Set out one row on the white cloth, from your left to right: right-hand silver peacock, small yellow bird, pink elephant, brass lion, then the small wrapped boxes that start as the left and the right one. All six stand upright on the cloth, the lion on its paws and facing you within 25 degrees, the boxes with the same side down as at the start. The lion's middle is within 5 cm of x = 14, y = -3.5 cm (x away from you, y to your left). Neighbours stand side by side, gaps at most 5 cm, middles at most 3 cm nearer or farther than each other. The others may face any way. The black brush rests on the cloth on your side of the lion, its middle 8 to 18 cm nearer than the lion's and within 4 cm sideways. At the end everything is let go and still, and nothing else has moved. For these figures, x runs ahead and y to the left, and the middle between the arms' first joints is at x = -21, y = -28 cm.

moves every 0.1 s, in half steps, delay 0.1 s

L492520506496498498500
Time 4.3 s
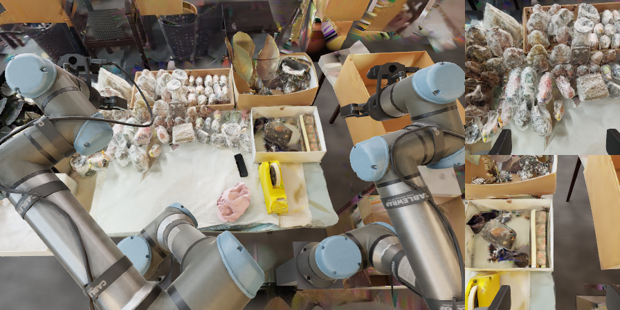C561 R596658374501589546600498503088 L411654374498587549600501503088

L473574523486494493500
L454654540471488488500
L447726545457482486500
L460772534449478487500
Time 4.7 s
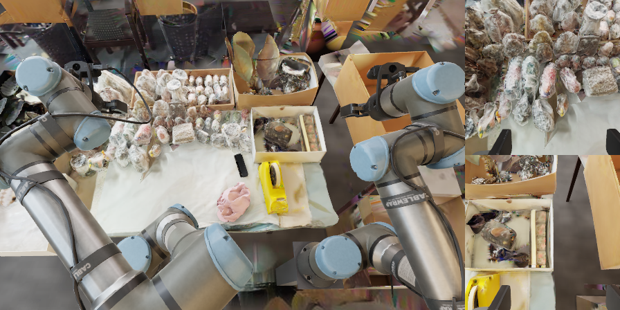C561 R596658374501589546600498503088 L406671378500592539600497508088

L481784511448480493500
L505766488450482497500
L515716473460488502500
L515640475472492502500
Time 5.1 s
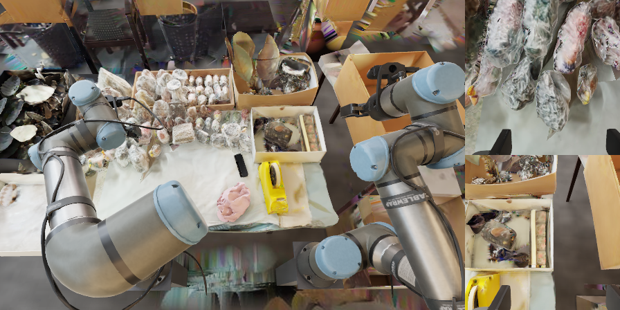C561 R596658374501589546600498503088 L403719380501600509598497521088

L507562486488496501500
L502514496
hold
hold
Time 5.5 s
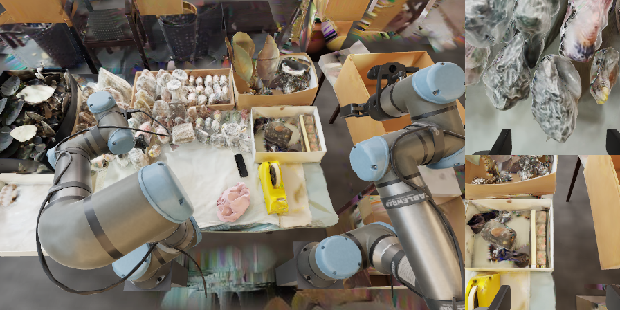C561 R596658374501589546600498503088 L404732377500600500597500524088

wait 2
L500512500500500500490
L502524500500500500490
L502534502500500500490
L502534502
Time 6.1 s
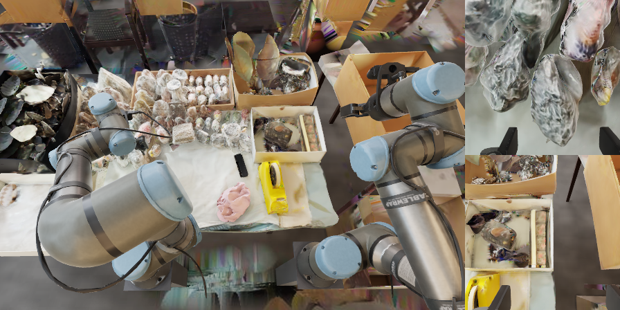C561 R596658374501589546600498503088 L404734377500600500597500524078

L500534502
L500534500
L500522500
L500520500
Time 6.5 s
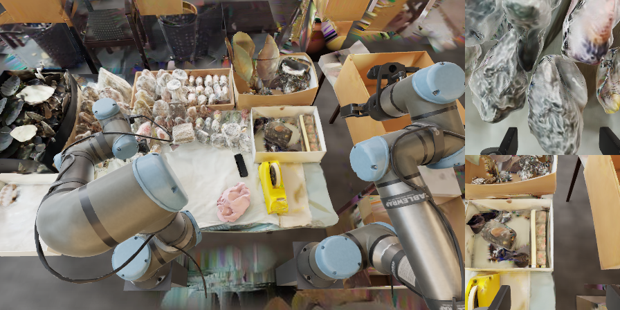C561 R596658374501589546600498503088 L404740377500600500597500525078

L500520500
L500522500
L500518500
L500516500
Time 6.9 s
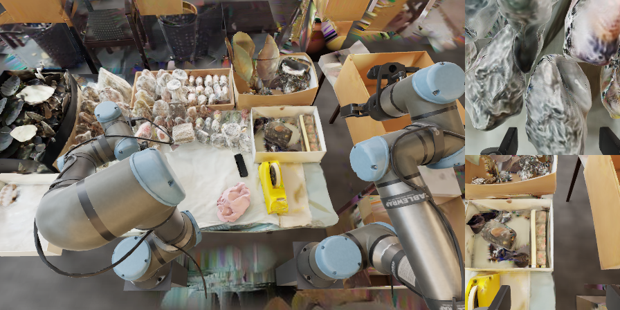C561 R596658374501589546600498503088 L405743377500600500597500525078

L500512500
L500504500
L500498500500500500460
L500498500500500500460
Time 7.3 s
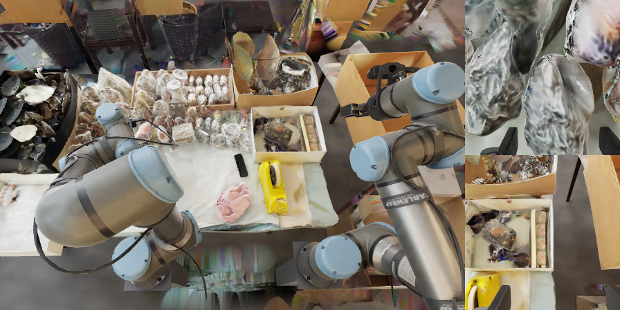C561 R596658374501589546600498503088 L405745377500600500597500525077

L502486500500500500460
L502476498500500500460
L504466496500500500460
L506468496500500500460
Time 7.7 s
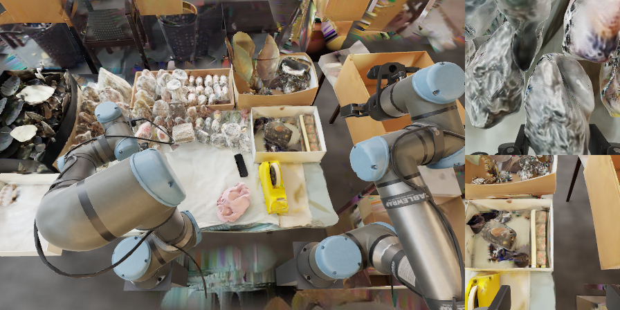C561 R596658374501589546600498503088 L405742377500600500597500525057

L506468496502500500460
L506468496
L502478498
L500490500
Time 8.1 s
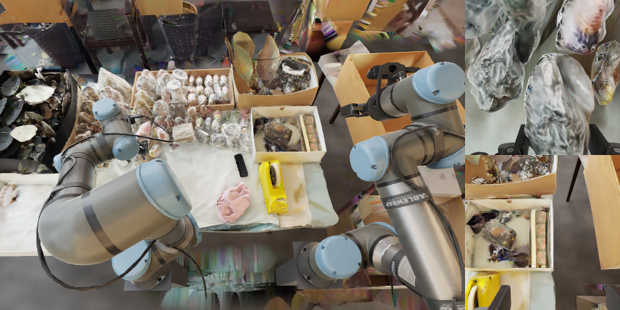C561 R596658374501589546600498503088 L406737376500600500597500525057

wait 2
L499498490
L499498478
L500498466
L500498466
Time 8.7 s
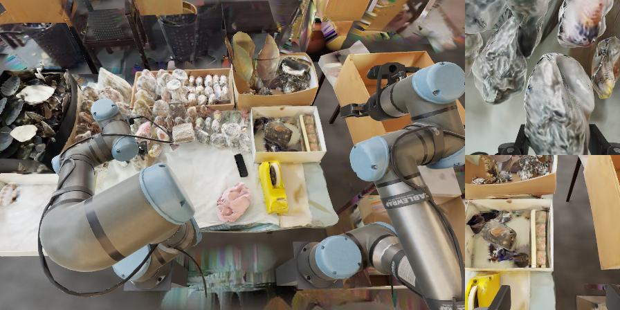C561 R596658374501589546600498503088 L406736374500600501597500525057

L500498466
L498500466
L498500466
L496500466
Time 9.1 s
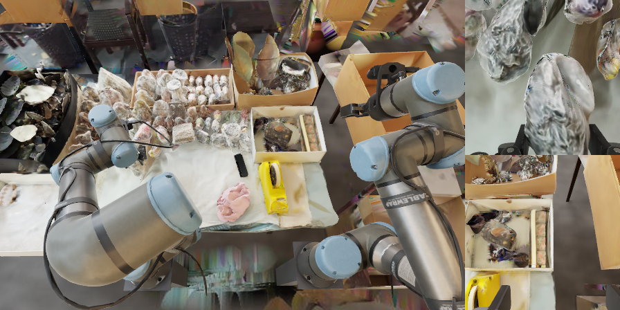C561 R596658374501589546600498503088 L406736368500600501597500525057

L496498468
L494500466
L492500468
L490500467
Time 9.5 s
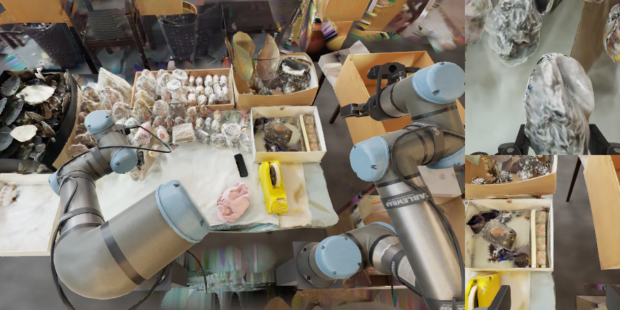C561 R596658374501589546600498503088 L404735362500600501597500525057

L488500469
L488500467
L486500469
L484500471
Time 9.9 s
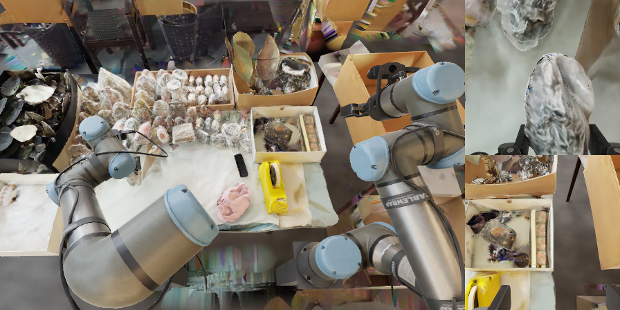C561 R596658374501589546600498503088 L402735357500600501597500525057

L479502473
L477504475
L475504479
L475504481
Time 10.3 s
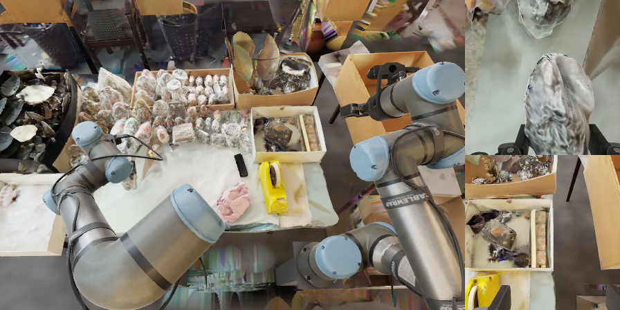C561 R596658374501589546600498503088 L398735352500600501597500525057

L473506485
L471506488
L470508492
L470510494
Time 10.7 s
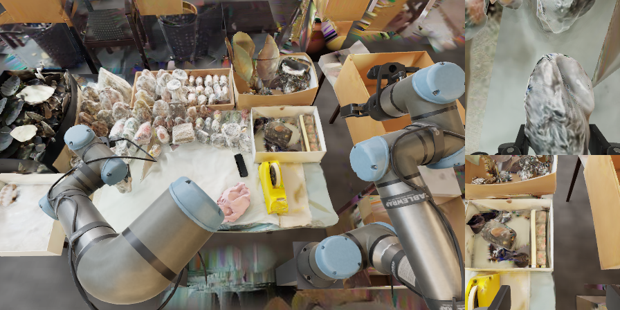C561 R596658374501589546600498503088 L393736350500600501597499525057

L468512498
L468512500
L472514502
L474516505
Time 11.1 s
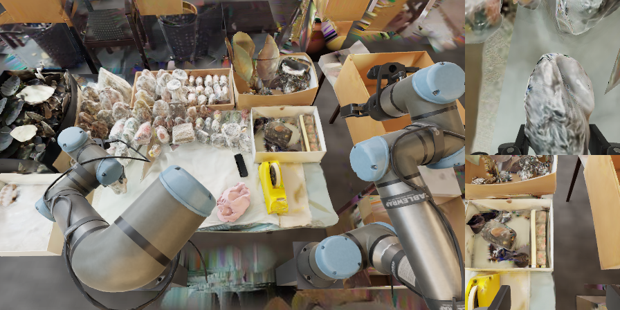C561 R596658374501589546600498503088 L388738350500600501597499525057

L478522505
L480524505
L488522503
L494518500
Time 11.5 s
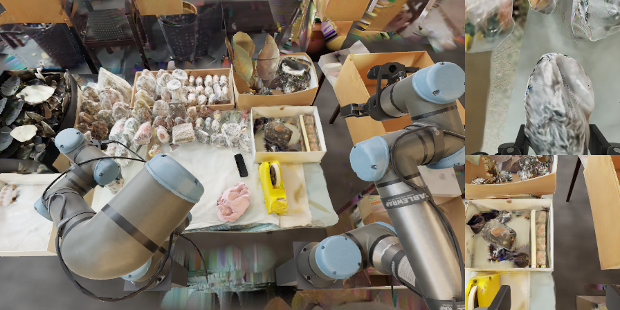C561 R596658374501589546600498503088 L384742351500600501597500525057

L500510498
L500506498
L502504498498500500516
L500504498498500500516
